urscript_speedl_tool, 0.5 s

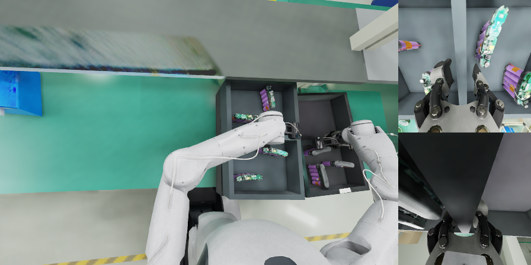R 847 902 107, 18 98 -5, -7 7 99, 28. L 403 757 102, 41 91 0, -1 1 -100, 43. Camera 994, 12 98 16, 99 -12 0

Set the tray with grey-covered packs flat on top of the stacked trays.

speedl(in_tool([0.000, -0.001, 0.001, 0.00, 0.00, 0.00]), a=5) # right
rq_move(255) # right
speedl(in_tool([-0.110, 0.005, -0.140, -0.01, 0.01, 0.00]), a=5) # left
rq_move(161) # left
